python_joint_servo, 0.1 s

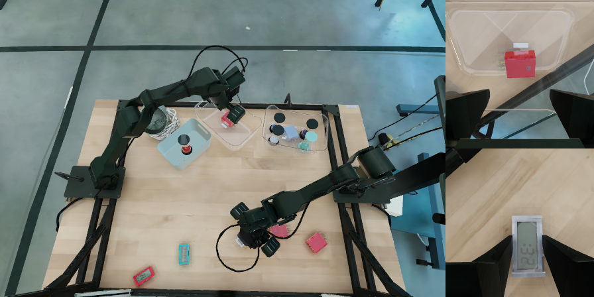R joints 24 111 67 -18 -10 -17, -196 -62 42, -33 37 -86, 75 67 0, 33. L joints 31 134 126 -64 -5 -15, 275 12 124, 23 -24 -94, 70 72 -1, 73. Camera -264 23 935, 41 0 -91, 2 -100 1
right.servo_j([0.421, 1.931, 1.166, -0.306, -0.172, -0.294])
right.gripper.move(0.033)
left.servo_j([0.545, 2.333, 2.207, -1.121, -0.086, -0.267])
left.gripper.move(0.073)

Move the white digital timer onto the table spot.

right.servo_j([0.320, 1.944, 1.183, -0.306, -0.137, -0.223])
right.gripper.move(0.000)
left.gripper.move(0.074)
